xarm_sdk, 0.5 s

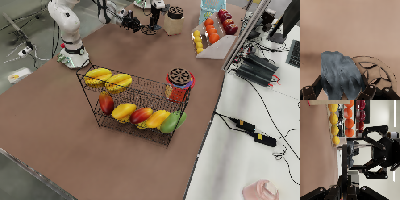R 264 -55 140, 100 7 -1, 1 0 100, 11. L 341 -5 147, 1 -2 -100, 8 -100 2, 75. Camera 855 -1143 871, -23 54 -81, 88 47 6
right.set_servo_cartesian([264.0, -54.8, 139.6, 90.4, 0.1, 94.0])
right.set_gripper_position(103)
left.set_servo_cartesian([341.3, -5.1, 147.0, 178.9, -0.5, 4.6])
left.set_gripper_position(732)

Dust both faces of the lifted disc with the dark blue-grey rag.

right.set_servo_cartesian([266.1, -57.0, 140.9, 89.8, 0.1, 93.9])
right.set_gripper_position(1)
left.set_servo_cartesian([280.6, 71.7, 149.1, 180.1, 0.0, 3.4])
left.set_gripper_position(343)
